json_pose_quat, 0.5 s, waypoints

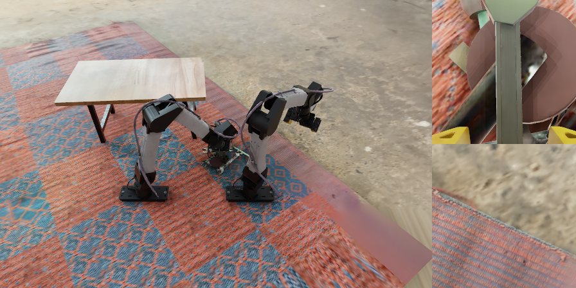R 275 -465 160, 38 -21 -90, -50 -87 -1, 94. L 274 -100 44, 69 -12 -71, -18 -98 0, 39. Camera -741 -84 990, 73 0 -68, 0 -100 0
{"right": {"position": [0.275, -0.465, 0.160], "rotation": [0.053, 0.942, -0.254, 0.215], "gripper": 0.094}, "left": {"position": [0.274, -0.100, 0.044], "rotation": [0.033, 0.921, -0.082, 0.379], "gripper": 0.039}}

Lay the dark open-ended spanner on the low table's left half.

{"right": {"position": [0.275, -0.464, 0.160], "rotation": [0.054, 0.943, -0.248, 0.216]}, "left": {"position": [0.275, -0.101, 0.049], "rotation": [0.029, 0.923, -0.080, 0.376], "gripper": 0.000}}
